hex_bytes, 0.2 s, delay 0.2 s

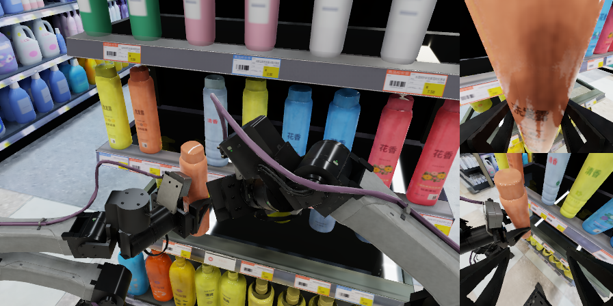R 15 387 471, -31 60 74, 91 -5 42, 84. L -73 482 561, 62 6 78, 78 2 -63, 58. Camera 765, 0 55 84, 100 0 0

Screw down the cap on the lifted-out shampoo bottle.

7FD8098007F67FA7FA0DC8FC7047C388A7EC808CD8
